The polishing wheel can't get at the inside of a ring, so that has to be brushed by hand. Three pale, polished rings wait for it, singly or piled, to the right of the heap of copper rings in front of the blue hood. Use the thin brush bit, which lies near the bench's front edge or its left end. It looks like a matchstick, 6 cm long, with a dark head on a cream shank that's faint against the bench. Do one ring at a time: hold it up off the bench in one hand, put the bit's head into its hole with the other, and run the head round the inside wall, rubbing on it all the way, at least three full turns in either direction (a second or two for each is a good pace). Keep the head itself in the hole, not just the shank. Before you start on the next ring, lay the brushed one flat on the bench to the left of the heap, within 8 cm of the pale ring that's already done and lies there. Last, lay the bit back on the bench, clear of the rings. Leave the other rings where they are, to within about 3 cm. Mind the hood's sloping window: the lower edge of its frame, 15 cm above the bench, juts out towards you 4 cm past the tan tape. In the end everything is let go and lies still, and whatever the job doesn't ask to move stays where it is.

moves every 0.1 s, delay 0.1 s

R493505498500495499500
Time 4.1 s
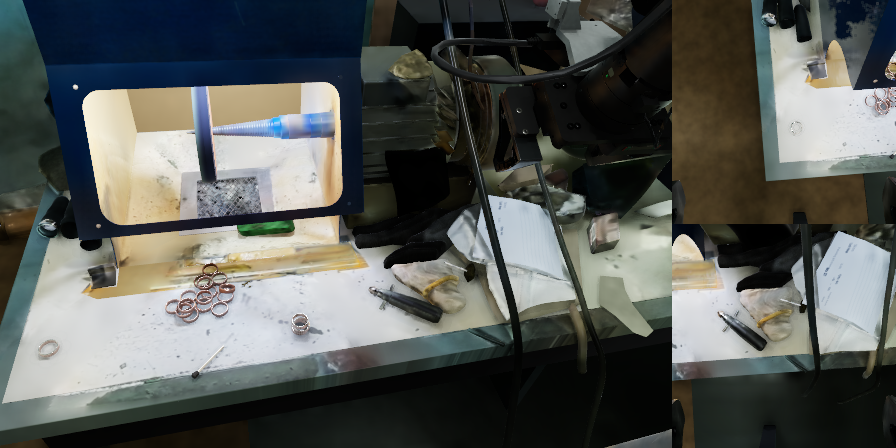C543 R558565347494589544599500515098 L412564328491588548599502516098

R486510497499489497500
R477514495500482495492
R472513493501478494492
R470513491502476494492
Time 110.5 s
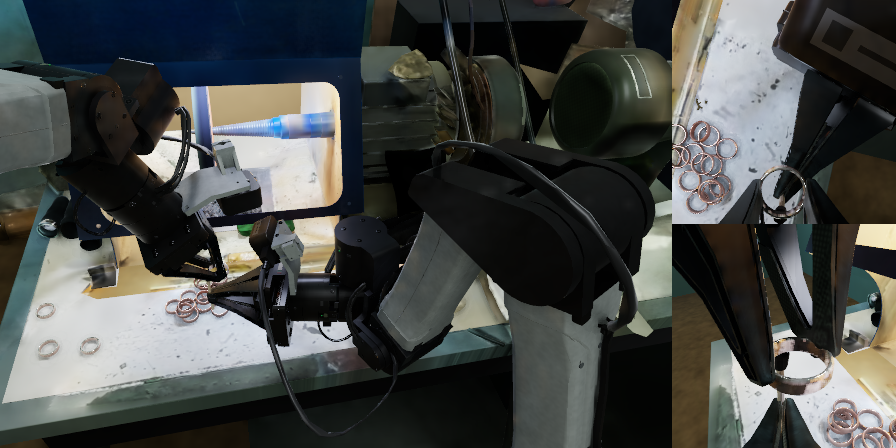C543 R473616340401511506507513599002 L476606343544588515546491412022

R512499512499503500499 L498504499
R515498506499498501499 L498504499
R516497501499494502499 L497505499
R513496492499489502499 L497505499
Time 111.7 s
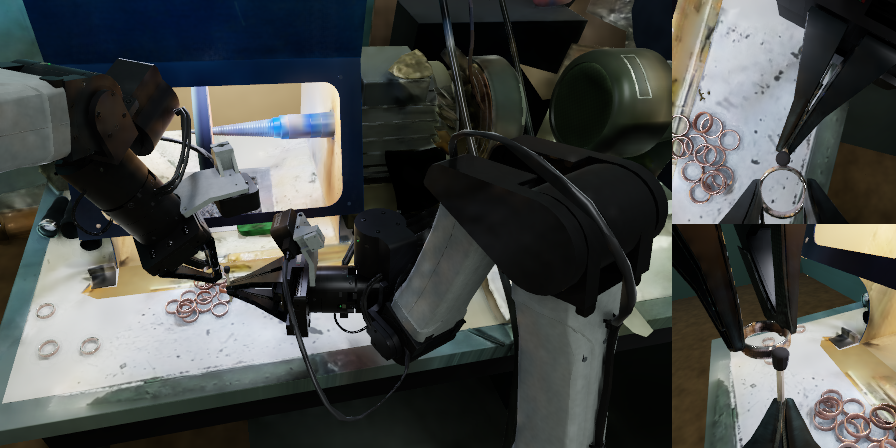C543 R478616342401510504505515599002 L474606343541590515548493412022

R482501491501502499499 L506501498499502496490
R488500497501503499499 L510500497499502495490
R494500502501504499499 L513499496499503493490
R501498501500500500499 L514499495499504493490
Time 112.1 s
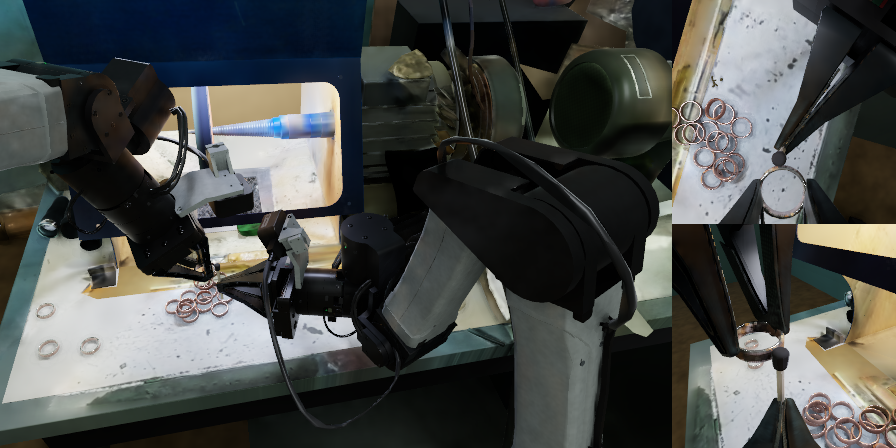C543 R475617344401512512513513598002 L472607344537592516550495413022

R507497500500497501499 L512500496499503494490
R510496496499493502499 L509501496499503496490
R512495492499489502499 L506502497499502497490
R512495488499487503499 L504502496
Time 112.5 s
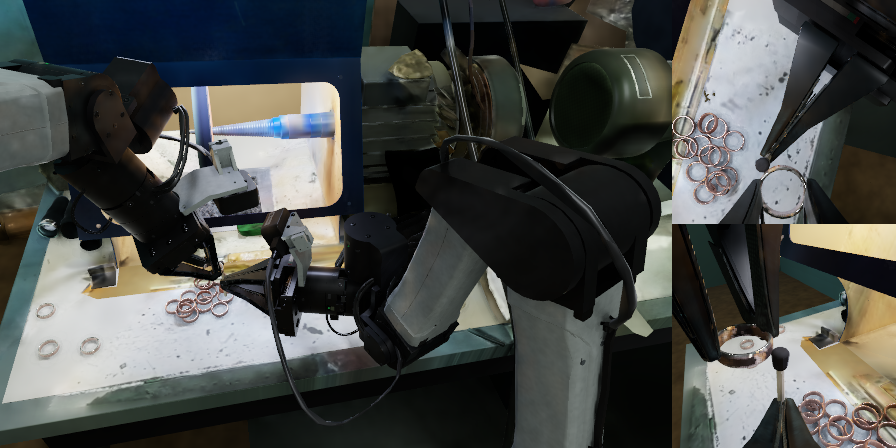C543 R477616345401511512513514598002 L474606343542589516548493412022

R511495484499485503499 L504503497
R505495479499484502499 L504503497
R500497475498484502499 L503503497
R493498479499490501499 L503503497
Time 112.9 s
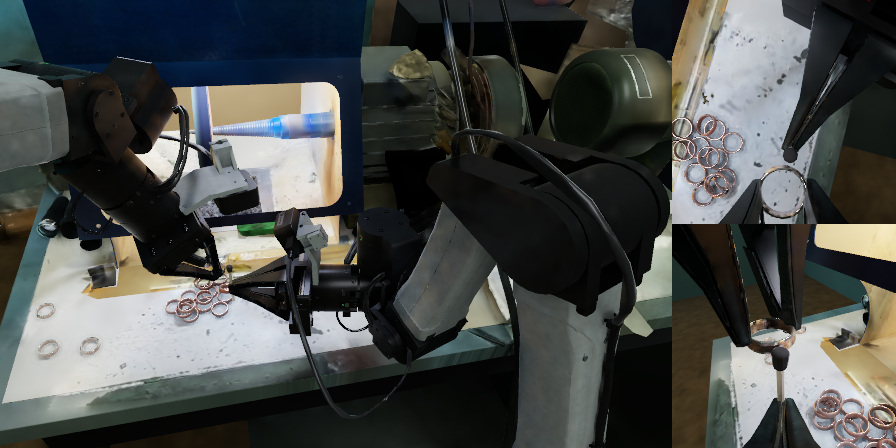C543 R479615342400509501502515599002 L475606343542589515548493412022

R488499484500495500499 L503503497
R486501491500500499499 L503503497
R486502498500505499499 L503503497
R485502502501507498499 L504503496
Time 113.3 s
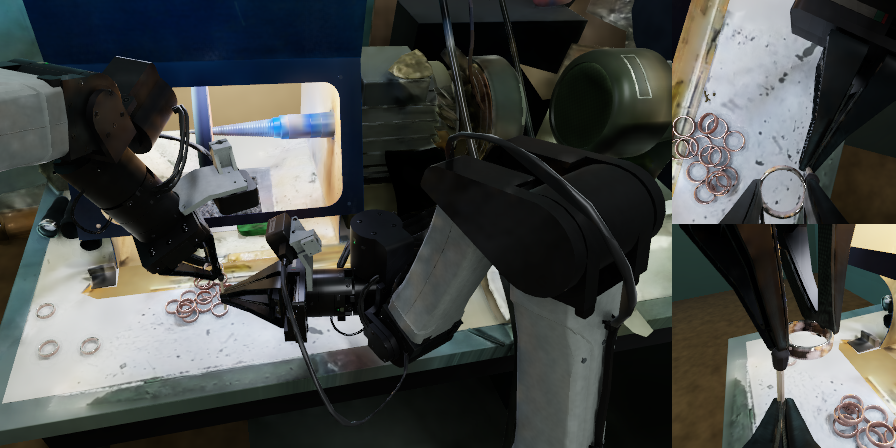C543 R477615339400509497499515599002 L474606344541590516548494413022

R486502504501509498499 L506502496498502497490
R492501511501511498499 L509502494497503496490
R499500519502513499499 L506503494497502497490
R508498519501509500499 L502504496
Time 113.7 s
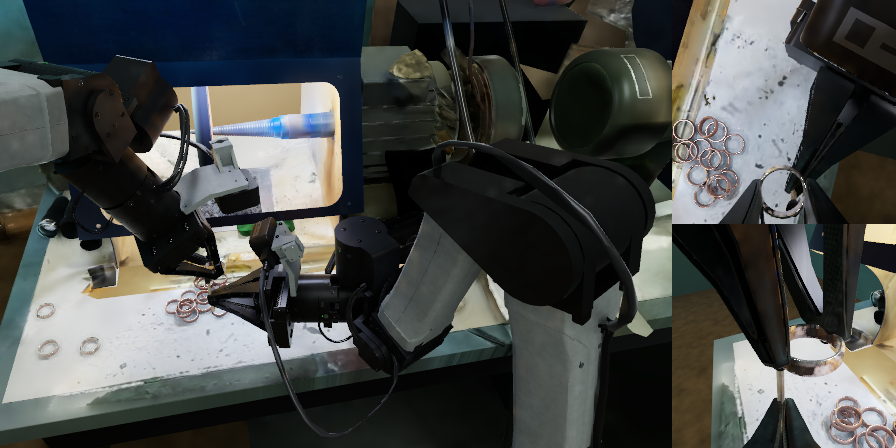C543 R474617340401512505507514599002 L475605344543589516547493412022

R512497514500503501499 L501505497
R514496506499497502499 L500505497
R515495500499493502499 L500505497
R512495491499489503499 L500505497
